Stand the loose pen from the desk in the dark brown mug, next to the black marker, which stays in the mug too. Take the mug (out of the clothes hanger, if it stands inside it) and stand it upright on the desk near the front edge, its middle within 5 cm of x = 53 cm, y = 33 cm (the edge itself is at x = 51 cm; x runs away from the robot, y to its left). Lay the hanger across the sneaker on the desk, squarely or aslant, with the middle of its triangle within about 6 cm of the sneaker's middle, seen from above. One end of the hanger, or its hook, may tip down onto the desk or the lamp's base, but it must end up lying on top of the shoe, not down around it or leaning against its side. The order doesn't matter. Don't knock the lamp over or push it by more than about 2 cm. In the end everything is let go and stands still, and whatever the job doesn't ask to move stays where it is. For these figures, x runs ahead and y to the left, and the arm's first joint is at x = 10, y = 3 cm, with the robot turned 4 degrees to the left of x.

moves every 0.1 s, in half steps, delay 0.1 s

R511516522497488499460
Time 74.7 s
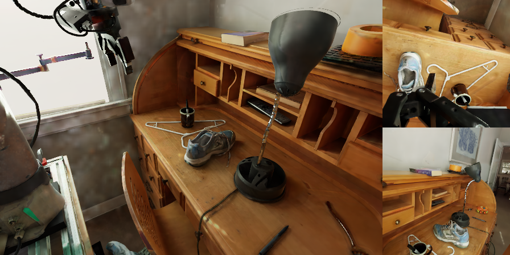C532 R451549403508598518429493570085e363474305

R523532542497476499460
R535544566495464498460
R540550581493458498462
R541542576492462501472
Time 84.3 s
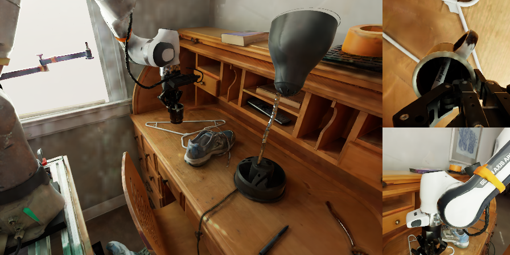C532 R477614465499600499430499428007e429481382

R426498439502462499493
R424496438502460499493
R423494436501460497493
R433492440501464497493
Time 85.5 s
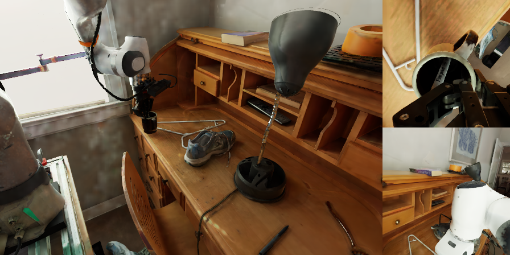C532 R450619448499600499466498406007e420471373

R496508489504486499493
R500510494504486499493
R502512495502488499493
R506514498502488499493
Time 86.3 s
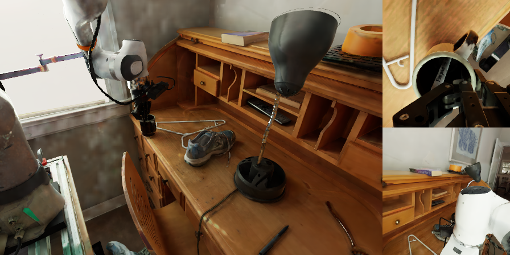C532 R449621447499600499472499404007e420472373

R507506502502494499493
R507504502
R506504500
R504504499
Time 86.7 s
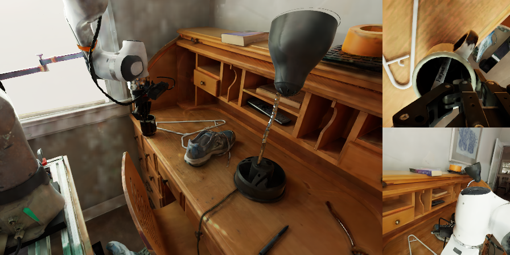C532 R449621447500600500474499403007e421472374

R504502499
hold
R501502497500500500527
R501502497500500500527
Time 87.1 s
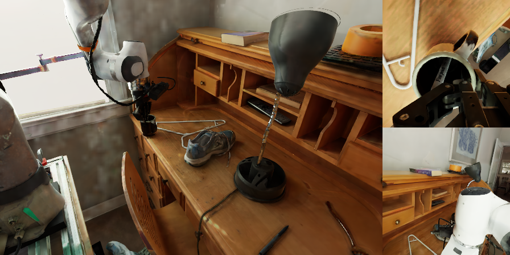C532 R450622447500600500475500403008e421472374

R499500498500500500525
R499498498500500500516
R497452497498500501507
R497406497
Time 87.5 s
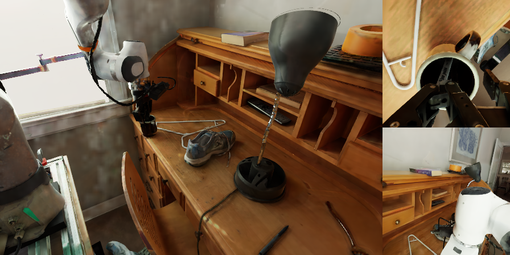C532 R450621447500600501475501403034e420472373

R517392515498496501500
R533392534497490503500
R543438550497486503500
R547486559496484506500
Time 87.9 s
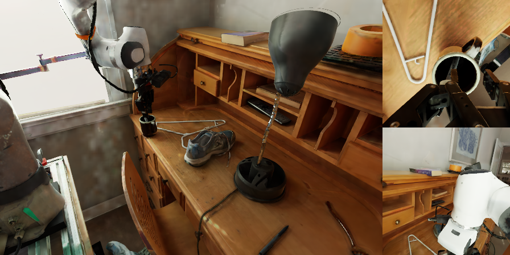C532 R455609451503600502479503402034e417469369

R547526563495484509500
R533540551493488509500
R535550557492488507500
R539552562491486506500
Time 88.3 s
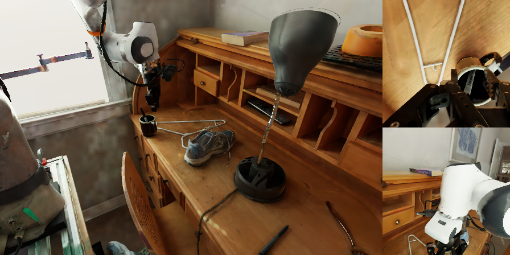C532 R462608458502600503487503401034e421471372

R547552570493482505500
R540544557493486505500
R544546558493486505500
R544544558493486505500
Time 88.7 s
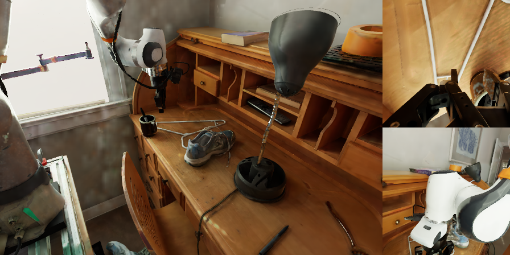C532 R468614467502600503495503400034e428478379

R544542558493486505500
R539540556493488505500
R529534540493492505500
R521534532493494505500
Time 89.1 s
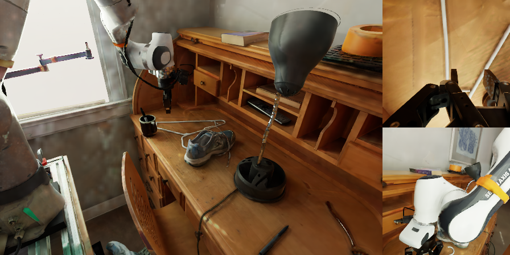C532 R475618474502600503502503400034e433485385

R517532526493494505500
R513530521493494503500
R511528517493494503500
R508526514493496505500
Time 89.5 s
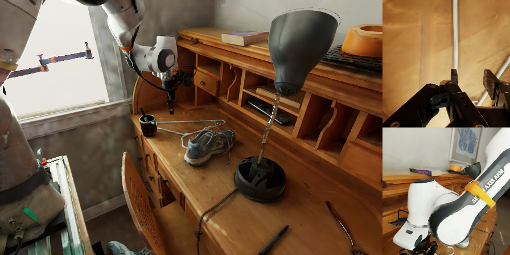C532 R478621478501600503505503400034e436490388

R507524512493496505500
R507522512493496505500
R507522512493496505500
R504520509493498503500
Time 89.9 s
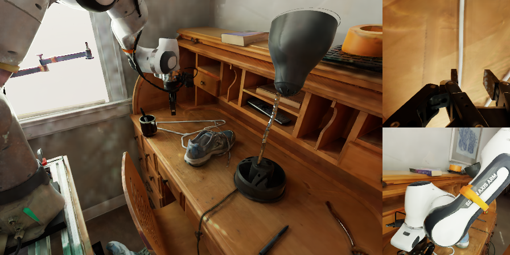C532 R480624480501600503507503400034e437492389

R500516504493500503500
R496514501493500503500
R496510500493500505500
R493508498493500505500
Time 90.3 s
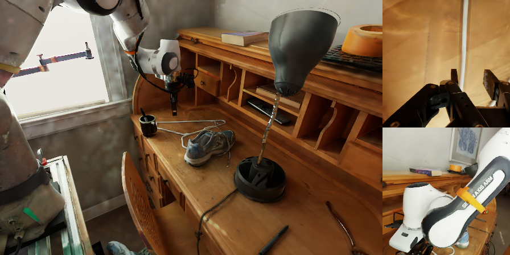C532 R481625481501600502508502400034e438494390

R493508498493500505500
R494508500
R493506505
R491504506
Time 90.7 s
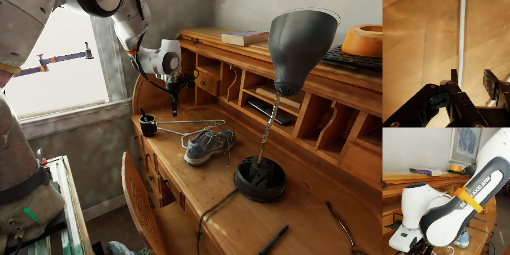C532 R481625480500600500508500400034e438495391

R493502505
R494500502
hold
hold
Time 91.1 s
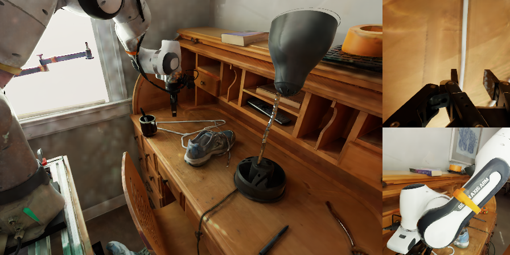C532 R480626481500600499509499400034e438496391

hold
hold
hold
hold
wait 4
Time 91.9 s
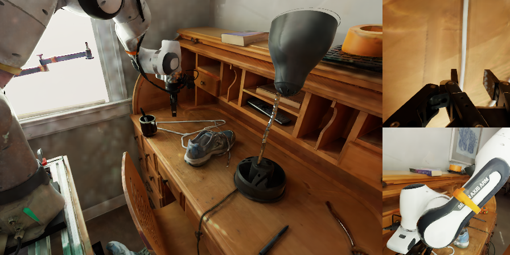C532 R480626481499600499508499400034e439496391

R500528500
R501558502
R501558502
R504562505
R511558511
R514546514504500494500
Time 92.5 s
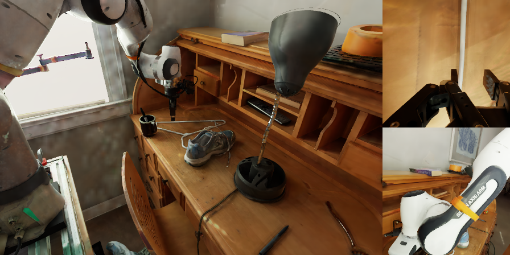C532 R478633479497600498508498400034e440499393

R517538515504500494500
R519526514503500492500
R516518513503500492500
R516512513503498492500
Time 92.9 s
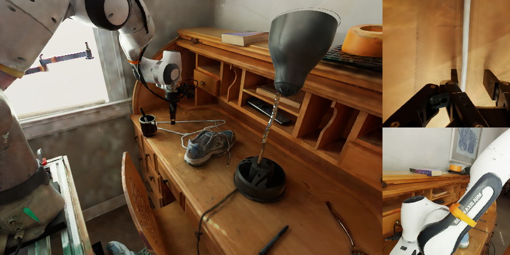C532 R478637479496600498508498400034e441502394

R515510511503498492500
R515510511503498492500
R515510511503498492500
R512510508502498493466
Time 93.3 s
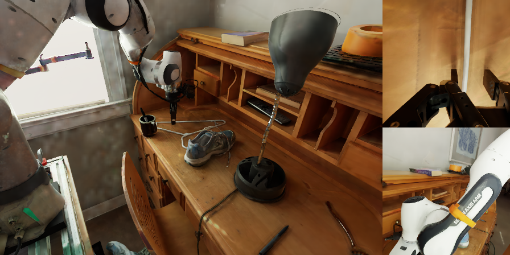C532 R479637480497600499508499400034e441502394

R509510505500500496466
R503506503501502497470
R503498501499502498479
R501500497500502500488
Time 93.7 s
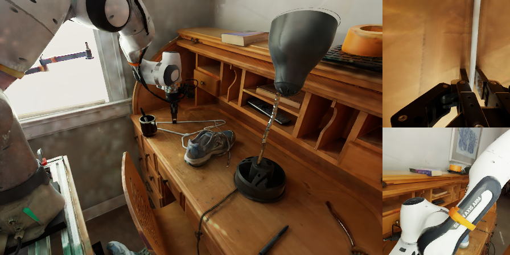C532 R480638481499600500509500400009e441503395

R501500497500502500494
R504460500500504500494
R509418505500504500494
R508372503
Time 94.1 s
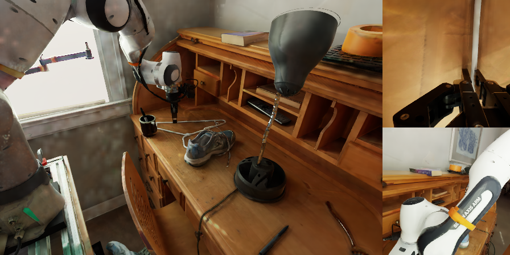C532 R480637482500600501509501400007e440502395

R500336496
R490366487495502504494
R482408481496502506494
R478456477495502509494
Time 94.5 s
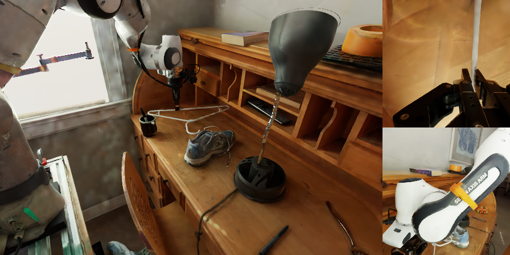C532 R484619485504600502509501400007e438496392

R476488473495504510494
R476498471495504510494
R477496475497504510494
R484492481498502507494
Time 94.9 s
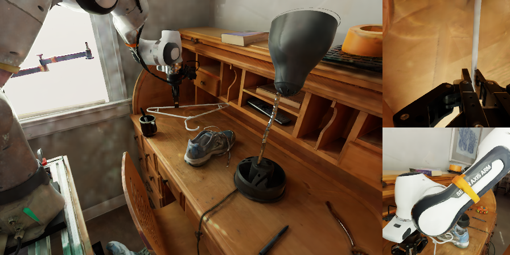C532 R483617484502600500509500400007e437493390

R488486485
R494486490
R496488495
R497494499
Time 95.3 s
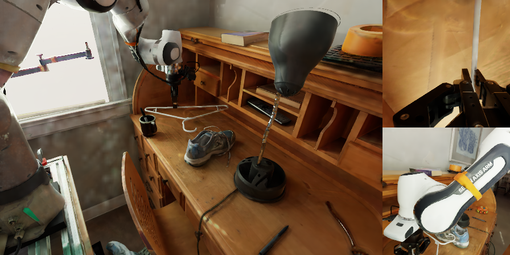C532 R481616482500600500507500400007e437492389

hold
R501504502
R503506501
R503504503
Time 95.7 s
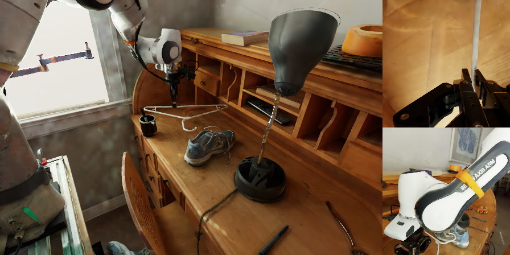C532 R481615482500600500508500400007e437491388

R503504503
R504502505
R504502505
R504502505
R504502505
R519484484494508507494
R535464465487518511494
R539452440484522515494
R535446426482522514494
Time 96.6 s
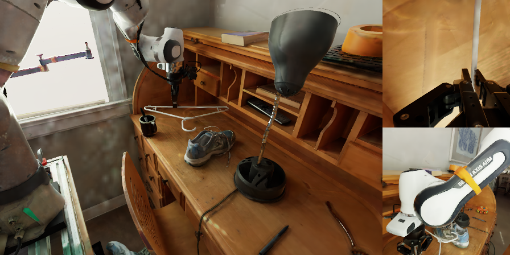C532 R482614478496600496504497400007e437491387

R525446417482522514494
R512452411481518512494
R506456407481516507494
R502460402481516505494
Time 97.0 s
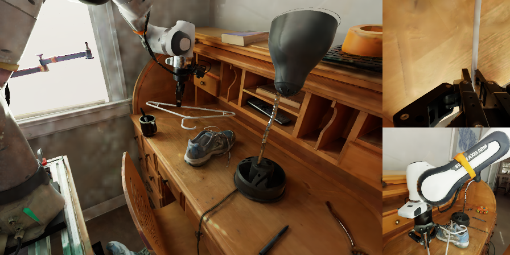C532 R487607467488599489494488401007e439488383

R507468398482514503494
R514474393485514500494
R520478393487514499494
R535494402490512495494
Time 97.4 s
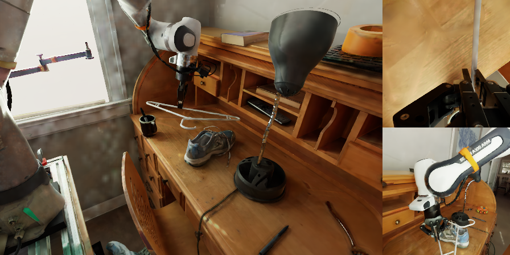C532 R490604454485597482489480403007e439485379

R547508413493512492494
R555518422494508490494
R563536441500506485494
R564544455503504481494
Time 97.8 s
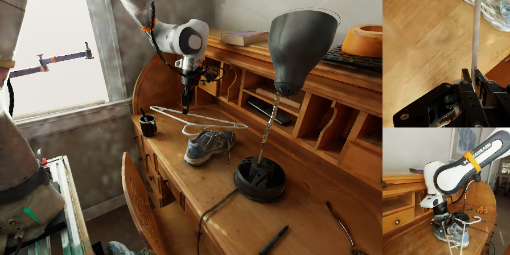C532 R497605442484597480482477404007e439483376

R557542469504502483494
R548542479506500483494
R541540488507500484494
R536538492507498484494
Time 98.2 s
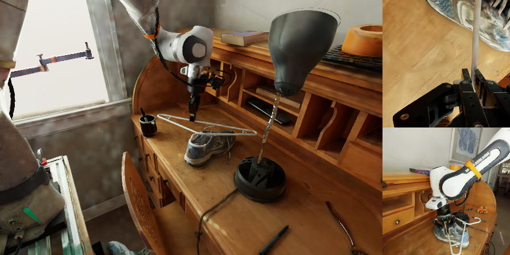C532 R504611437489598483479481404007e441483374

R530534495507498486494
R526530494507498486494
R522526496506498487494
R519524495505496490494
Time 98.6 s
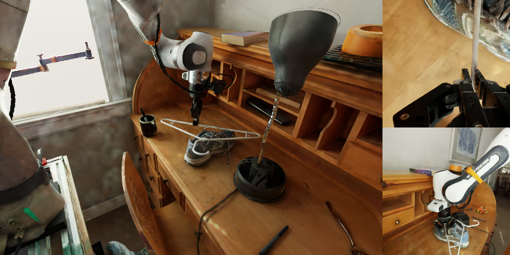C532 R507615437493599487478486404007e442484374

R519522495503496490494
R518518497502496493494
R518518497500498494494
R516518498500498494494
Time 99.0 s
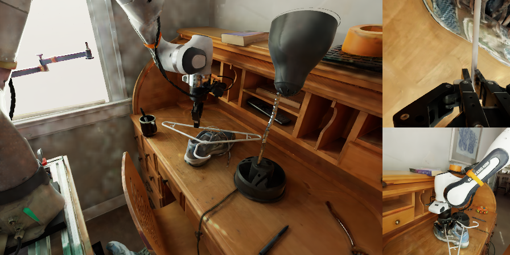C532 R508617436495599488478488403007e443484374

R517514500500498494494
R515512500500498494494
R515508500500498494494
R516508502500498494494
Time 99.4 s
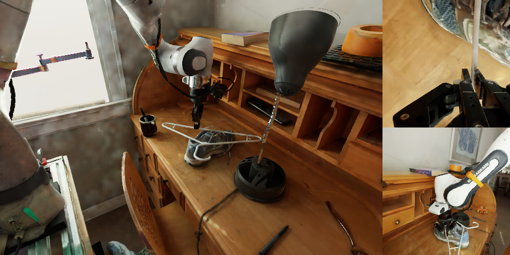C532 R508618436495599488478487403007e443485374

R516508502500498494494
R516508502500498494494
R513506501500498494494
R509504501
R504502500
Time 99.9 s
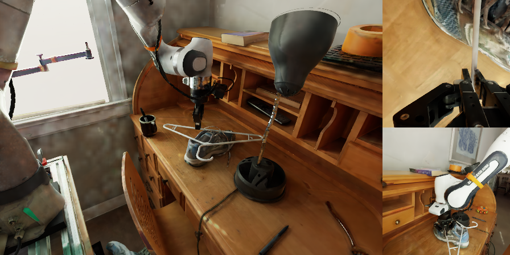C532 R510619436497599488479488403007e443485374

hold
hold
R500500500500502500520
R498500501500500500520
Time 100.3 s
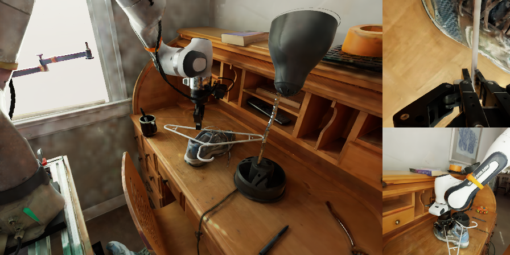C532 R510619436498599488479488403007e444485375

R498498501500500500518
R498494501500500500509
R500450506
R500406511
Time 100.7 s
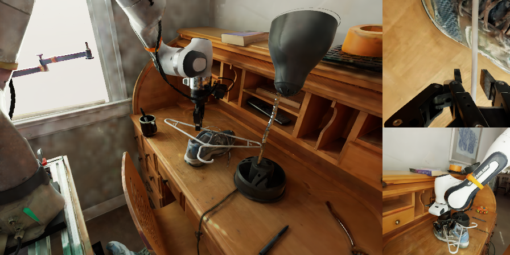C532 R510619436498599488478488403026e443485374

R478404500503512501508
R450418483503522503508
R432442452504534505506
R420464422505542507500
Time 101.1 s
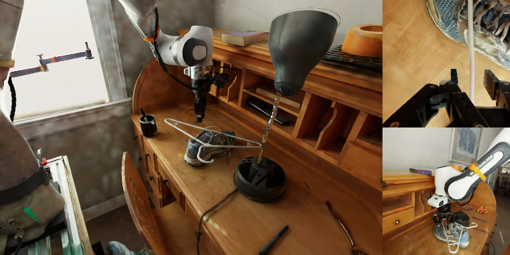C532 R511609437501600490472491404034e440481372

R431476422505536507500
R450474412508536503500
R468470407509540501500
R476472417509536501500
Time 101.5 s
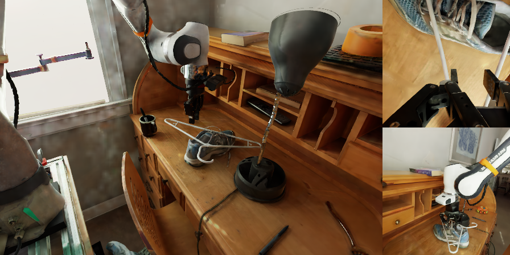C532 R505606428497600492455491411034e434474366

R483472412509538501500
R488472410511540500500
R488476425509534501500
R494478420511536500500
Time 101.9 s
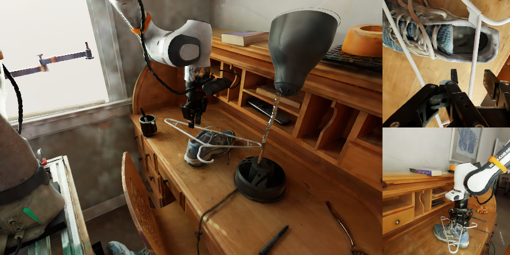C532 R506603415497600495439494421034e431470360

R498480419511540500500
R497482432511536500500
R501482426511538500500
R504482423511540500500
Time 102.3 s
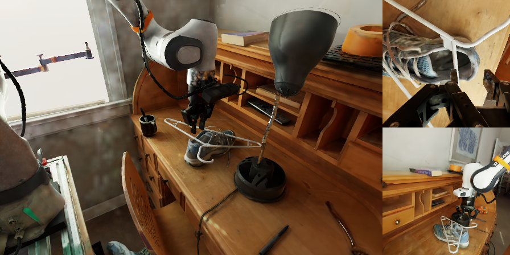C532 R509602404497600499426497433034e428468355

R502484435509534501500
R506486429511536500500
R512488427511540500500
R508490439511534500500
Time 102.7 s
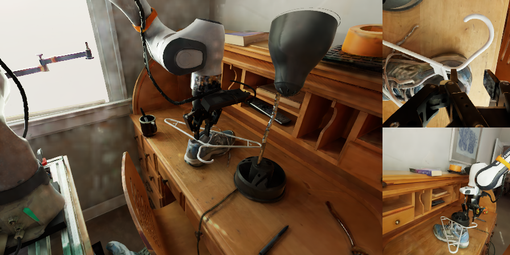C532 R512601393498600502415499447034e427466352

R512490433510536498500
R515490430510540498500
R511490440510536498500
R516492436511538500500
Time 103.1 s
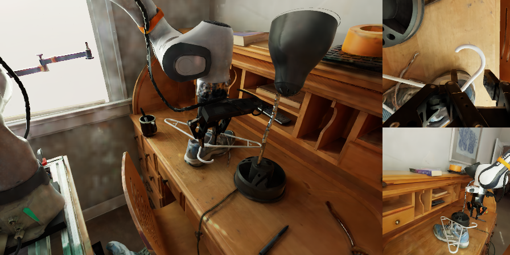C532 R517601382499600505407501464034e427466349

R519494432511540500500
R516496442511534500500
R523498437510536498500
R526500434510540498500
